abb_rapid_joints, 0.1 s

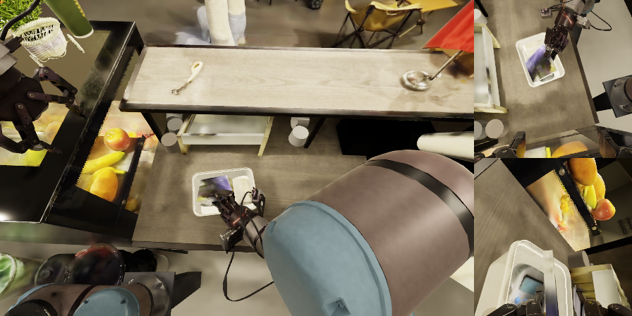R joints 119 -60 156 -247 -74 103, 293 88 113, 62 64 -46, 55 7 83, 36. L joints 88 -107 92 -70 -107 -76, 339 346 418, -8 -28 -96, -96 26 0, 83. Camera 109 21 747, 46 -1 -89, -1 -100 0
T_ROB_R: MoveAbsJ [118.7,-60.4,155.9,-247.3,-74.3,102.9], vmax, fine, tool0;
T_ROB_R: g_MoveTo 35.8;
T_ROB_L: MoveAbsJ [87.7,-106.8,91.5,-70.5,-107.0,-75.9], vmax, fine, tool0;
T_ROB_L: g_MoveTo 82.8;

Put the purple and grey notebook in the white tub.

T_ROB_R: MoveAbsJ [121.2,-75.1,158.6,-233.9,-76.3,102.6], vmax, fine, tool0;
T_ROB_L: g_MoveTo 82.7;
